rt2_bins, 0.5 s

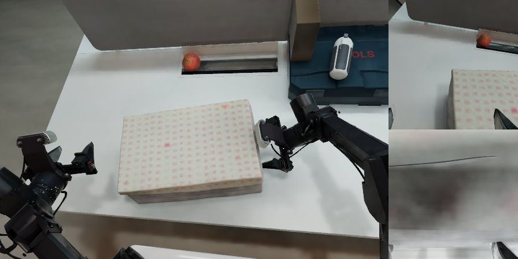R 358 -12 64, -16 78 -60, 98 17 -5, 88. L 231 410 330, 90 7 -43, 12 -99 9, 84. Camera -4 -14 879, 46 22 -86, 12 -97 -19

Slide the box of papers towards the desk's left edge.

0 121 173 128 142 131 125 1 128 128 128 128 128 128 10
